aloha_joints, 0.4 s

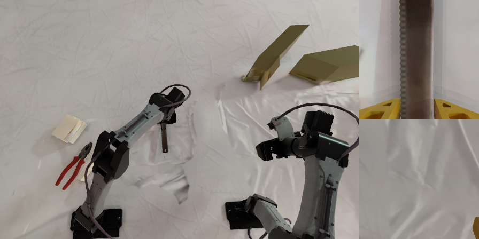R joints -25 68 70 -78 -12 -38, 215 -373 201, 31 9 -95, 25 -97 -1, 93. L joints -39 138 118 -62 -13 -38, 414 31 34, 25 11 -96, 2 -99 -10, 25. Camera 42 -28 886, 39 -2 -92, -6 -100 0
[-0.675, 2.400, 2.055, -1.089, -0.232, -0.662, 0.27, -0.443, 1.180, 1.218, -1.361, -0.212, -0.665, 0.99]

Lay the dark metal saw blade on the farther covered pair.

[-0.543, 2.148, 1.831, -1.030, -0.138, -0.420, 0.05, -0.443, 1.180, 1.218, -1.361, -0.212, -0.665, 1.00]
